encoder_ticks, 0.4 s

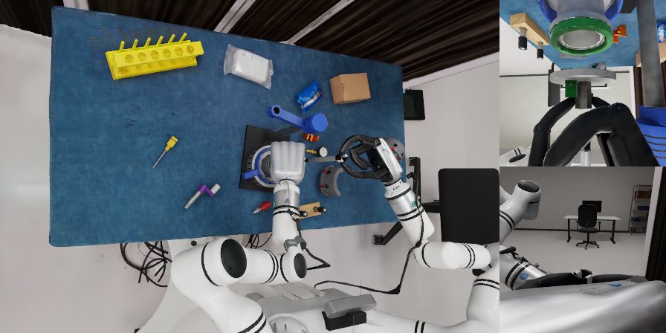R joints 42 -80 54 -129 -10 55 -26, 408 15 368, -4 100 0, 100 4 2, 18, tips -9 99 115, -28 115 144, -26 72 85, -38 80 64, -56 81 57. L joints -65 -85 -26 -120 6 76 35, 409 15 194, -3 -87 -50, 100 -5 2, 19, tips 22 97 108, 48 121 135, 41 79 83, 54 82 67, 68 86 54. Camera 345 507 967, 6 -42 -91, -1 -91 42
2530,1139,2666,578,1932,2676,1755,18,-9,99,115,-28,115,144,-26,72,85,-38,80,64,-56,81,57,1307,1084,1757,687,2118,2915,2449,19,22,97,108,48,121,135,41,79,83,54,82,67,68,86,54

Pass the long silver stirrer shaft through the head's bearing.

2507,1103,2641,599,1885,2657,1754,0,-9,99,115,-28,115,144,-26,72,85,-38,80,64,-56,81,57,1307,1084,1757,687,2118,2915,2449,0,22,97,109,47,120,135,41,79,83,54,82,67,68,86,54
